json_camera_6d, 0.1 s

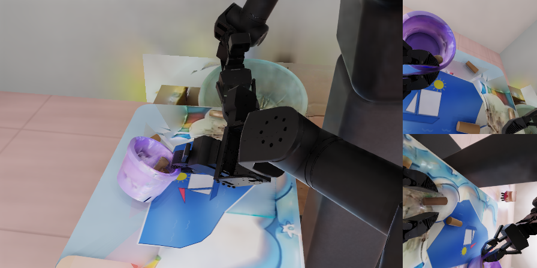R 105 -28 992, 14 91 -39, -99 9 -14, 39. L -46 61 814, -57 15 81, 79 37 49, 7. Camera 587, 0 -81 -58
{"right": {"position": [0.105, -0.028, 0.992], "rotation": [0.092, -0.404, -0.910, -0.986, 0.094, -0.141], "gripper": 0.039}, "left": {"position": [-0.046, 0.061, 0.814], "rotation": [0.223, -0.919, 0.326, 0.793, 0.365, 0.488], "gripper": 0.007}}

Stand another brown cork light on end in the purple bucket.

{"right": {"position": [0.108, -0.015, 0.996], "rotation": [0.092, -0.404, -0.910, -0.986, 0.093, -0.141], "gripper": 0.031}, "left": {"position": [-0.046, 0.061, 0.814], "rotation": [0.223, -0.919, 0.326, 0.792, 0.366, 0.489], "gripper": 0.000}}
